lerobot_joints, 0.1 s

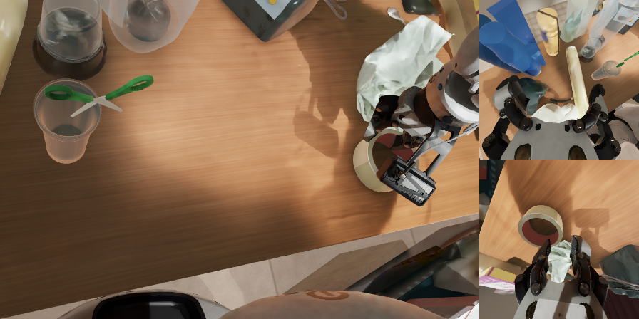R joints -113 55 112 -115 -82 -53 -21, 357 -249 72, 1 0 -100, 53 85 0, 40. L joints 112 -30 -161 -118 -8 -17 -80, 355 438 274, 75 -32 -59, -39 -92 0, 120. Camera 128 212 690, 27 -33 -90, -8 -94 32
{"right_j1.pos": -113.0, "right_j2.pos": 55.2, "right_j3.pos": 111.6, "right_j4.pos": -115.3, "right_j5.pos": -81.9, "right_j6.pos": -52.6, "right_j7.pos": -21.1, "right_grip.pos": 33, "left_j1.pos": 112.4, "left_j2.pos": -30.1, "left_j3.pos": -161.1, "left_j4.pos": -118.3, "left_j5.pos": -8.0, "left_j6.pos": -16.8, "left_j7.pos": -80.5, "left_grip.pos": 100}

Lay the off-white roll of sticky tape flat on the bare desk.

{"right_j1.pos": -116.6, "right_j2.pos": 57.8, "right_j3.pos": 109.4, "right_j4.pos": -115.4, "right_j5.pos": -78.8, "right_j6.pos": -47.6, "right_j7.pos": -17.0, "right_grip.pos": 24, "left_j1.pos": 112.4, "left_j2.pos": -30.1, "left_j3.pos": -161.1, "left_j4.pos": -118.3, "left_j5.pos": -8.0, "left_j6.pos": -16.8, "left_j7.pos": -80.5, "left_grip.pos": 100}
